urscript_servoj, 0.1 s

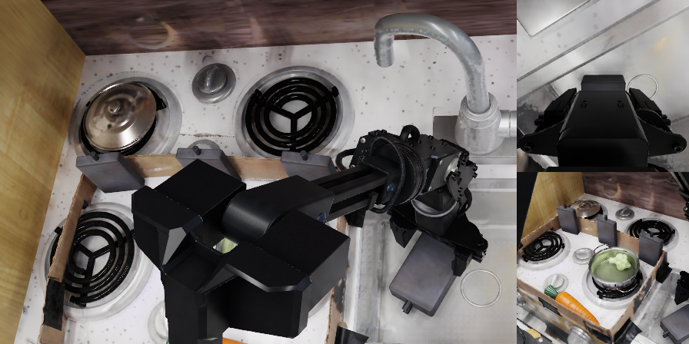R joints -29 31 21 3 44 -1, 270 -146 -18, -9 5 -99, -50 -87 0, 52. Camera 9 -191 705, 41 28 -87, 9 -96 -26
servoj([-0.4982, 0.5475, 0.3673, 0.0471, 0.7593, -0.0195])
rq_move(4)

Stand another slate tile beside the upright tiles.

servoj([-0.4980, 0.5569, 0.3697, 0.0481, 0.7406, -0.0225])
rq_move(0)
